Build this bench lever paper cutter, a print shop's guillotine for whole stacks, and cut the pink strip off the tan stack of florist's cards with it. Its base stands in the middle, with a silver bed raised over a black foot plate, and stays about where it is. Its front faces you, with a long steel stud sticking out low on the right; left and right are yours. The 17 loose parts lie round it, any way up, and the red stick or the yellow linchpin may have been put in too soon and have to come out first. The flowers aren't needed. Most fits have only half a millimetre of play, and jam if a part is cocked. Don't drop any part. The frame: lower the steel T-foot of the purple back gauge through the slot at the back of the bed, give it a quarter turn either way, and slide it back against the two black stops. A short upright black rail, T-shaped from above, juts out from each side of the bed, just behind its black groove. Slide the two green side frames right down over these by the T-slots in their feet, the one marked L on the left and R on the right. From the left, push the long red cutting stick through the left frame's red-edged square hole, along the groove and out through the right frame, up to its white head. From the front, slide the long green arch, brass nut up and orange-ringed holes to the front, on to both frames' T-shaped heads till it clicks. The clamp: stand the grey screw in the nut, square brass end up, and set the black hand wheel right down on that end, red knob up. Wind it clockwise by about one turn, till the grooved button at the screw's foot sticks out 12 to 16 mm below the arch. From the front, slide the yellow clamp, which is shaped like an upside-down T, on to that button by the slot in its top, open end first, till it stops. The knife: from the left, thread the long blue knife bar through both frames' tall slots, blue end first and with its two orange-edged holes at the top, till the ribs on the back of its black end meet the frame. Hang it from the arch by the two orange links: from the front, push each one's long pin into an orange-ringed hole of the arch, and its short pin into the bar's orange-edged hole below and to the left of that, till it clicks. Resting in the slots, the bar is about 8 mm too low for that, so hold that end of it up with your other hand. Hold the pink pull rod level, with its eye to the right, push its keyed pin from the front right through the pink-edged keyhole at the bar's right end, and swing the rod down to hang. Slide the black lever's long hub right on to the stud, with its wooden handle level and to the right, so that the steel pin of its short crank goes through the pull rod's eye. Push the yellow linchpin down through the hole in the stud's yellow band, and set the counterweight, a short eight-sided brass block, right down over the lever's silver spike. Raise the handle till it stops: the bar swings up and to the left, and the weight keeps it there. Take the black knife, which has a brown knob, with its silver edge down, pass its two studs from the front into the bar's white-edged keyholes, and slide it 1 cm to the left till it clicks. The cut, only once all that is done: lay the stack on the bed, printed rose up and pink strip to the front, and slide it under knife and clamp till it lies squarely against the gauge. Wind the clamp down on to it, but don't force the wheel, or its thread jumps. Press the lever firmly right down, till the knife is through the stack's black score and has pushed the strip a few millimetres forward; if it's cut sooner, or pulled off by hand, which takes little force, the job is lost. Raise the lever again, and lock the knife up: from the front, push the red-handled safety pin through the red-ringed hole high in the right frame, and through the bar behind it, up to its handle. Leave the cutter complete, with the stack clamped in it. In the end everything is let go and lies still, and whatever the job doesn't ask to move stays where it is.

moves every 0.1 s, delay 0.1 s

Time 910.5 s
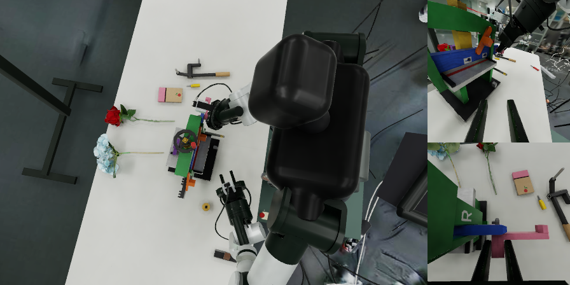C577 R497779339451586510523502597020e579734369 L513784281472526593593484532030e527711192

R500500499485500504490
R501500499485500504490
R501500499484500504490
R501501500484500504490
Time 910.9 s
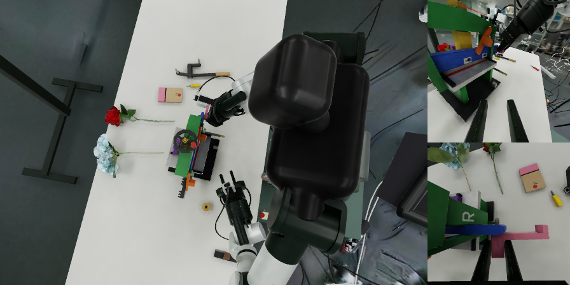C577 R497779338446584492523524594020e585731375 L513784281472526593593484532030e527711192

R501501500484500504490
R501501500485500504490
R501501500485500503490
R501501500485500503490
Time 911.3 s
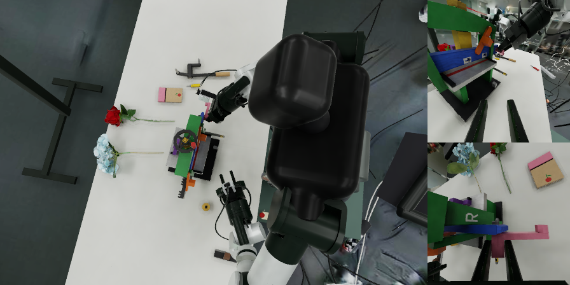C577 R496779338441577473521546586020e591726381 L513784281472526593593484532030e527711192

R501501500485500504490
R501501500485500504490
R501501500484499504490
R501500500483499504490
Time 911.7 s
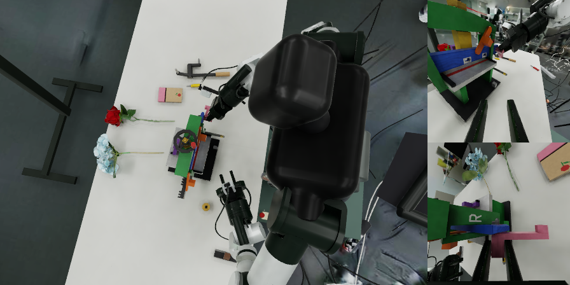C577 R496779338437565457518566573020e591720389 L513784281472526593593484532030e527711192

R501501500483499504490
R501501494485498503490
R502504504492499501490
R502503505491498502490
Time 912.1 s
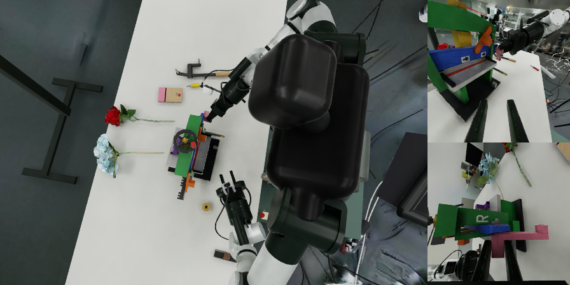C577 R496778337433548443514583554020e578710403 L513784281472526593593484532030e527711192

R501503503486498504490e459488505
R500500499484497506490
R500500499483498505490
R500501498483499505490
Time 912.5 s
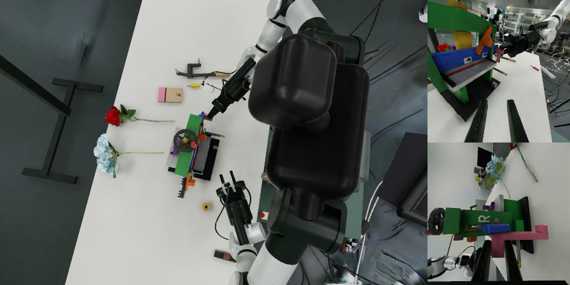C577 R497779338432531434509593534020e563706405 L513784281472526593593484532030e527711192

R500501498483499505490
R500501498482499504490
R500501498482500504490
R500501498490500503490
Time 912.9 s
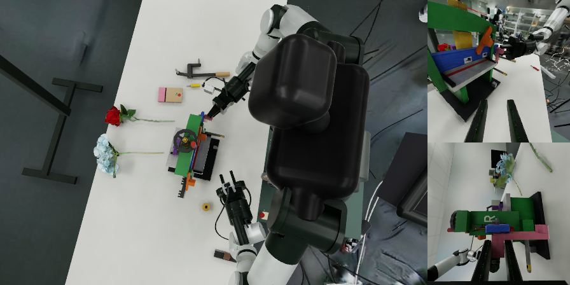C577 R497779338431508428503600509020e559713399 L513784281472526593593484532030e527711192

R501501498
hold
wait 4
R500500499500500500514
R500500499500500500512
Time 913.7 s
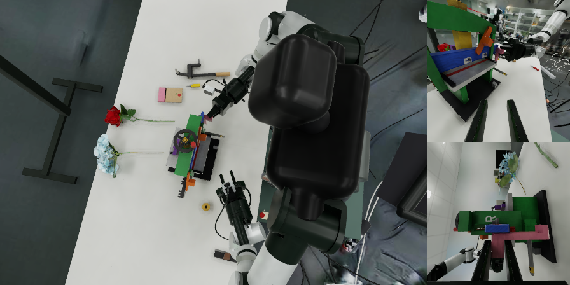C577 R497779338431503428501600503020e559717395 L513784281472526593593484532030e527711192

R500500499500500500510
hold
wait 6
R506500506
R512500512
